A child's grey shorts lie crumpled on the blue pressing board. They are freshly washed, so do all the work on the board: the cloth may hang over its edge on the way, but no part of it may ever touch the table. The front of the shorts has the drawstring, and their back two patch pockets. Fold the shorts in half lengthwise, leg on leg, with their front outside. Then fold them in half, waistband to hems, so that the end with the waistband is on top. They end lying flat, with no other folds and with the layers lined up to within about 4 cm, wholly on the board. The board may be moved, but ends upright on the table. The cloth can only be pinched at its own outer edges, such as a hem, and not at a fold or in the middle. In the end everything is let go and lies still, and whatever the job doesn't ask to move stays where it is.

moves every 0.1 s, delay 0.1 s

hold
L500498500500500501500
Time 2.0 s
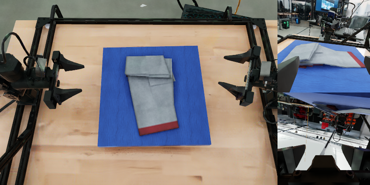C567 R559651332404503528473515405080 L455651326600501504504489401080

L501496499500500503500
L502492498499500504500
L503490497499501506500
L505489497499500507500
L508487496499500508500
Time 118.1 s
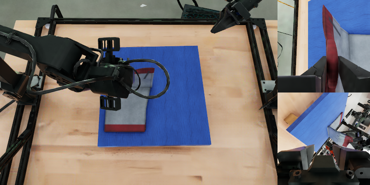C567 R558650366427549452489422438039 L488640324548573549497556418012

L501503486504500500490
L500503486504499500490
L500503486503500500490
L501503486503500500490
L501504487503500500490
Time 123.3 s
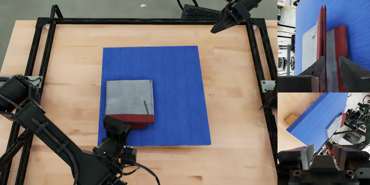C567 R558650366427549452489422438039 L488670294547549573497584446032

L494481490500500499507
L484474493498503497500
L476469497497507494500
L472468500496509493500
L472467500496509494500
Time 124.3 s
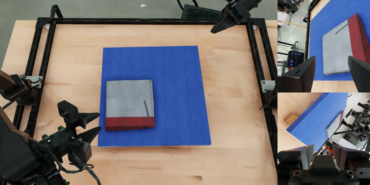C567 R558650366427549452489422438039 L470644293566547559498580439039

hold
hold
hold
hold
hold
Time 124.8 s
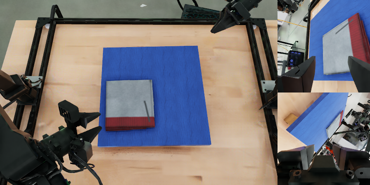C567 R558650366427549452489422438039 L470645293566547559498580440039

hold
hold
hold
hold
hold
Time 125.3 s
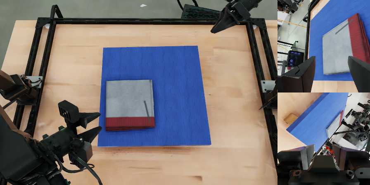C567 R558650366427549452489422438039 L470645292566547559498580439039

hold
hold
hold
hold
hold
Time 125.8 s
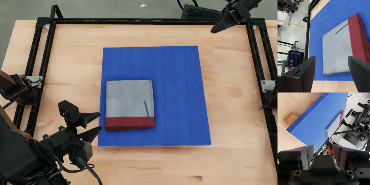C567 R558650366427549452489422438039 L470645292566547559498580439039

done
